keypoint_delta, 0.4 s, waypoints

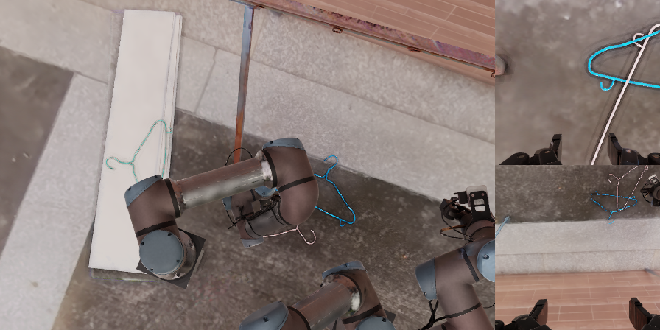R 529 1470 134, 16 89 43, -93 -1 37, 88. L 58 2408 267, -1 100 -2, 93 1 -37, 52. Camera 2508, 0 99 16, 100 0 0

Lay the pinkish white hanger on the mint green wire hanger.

L541505471493500481516500533
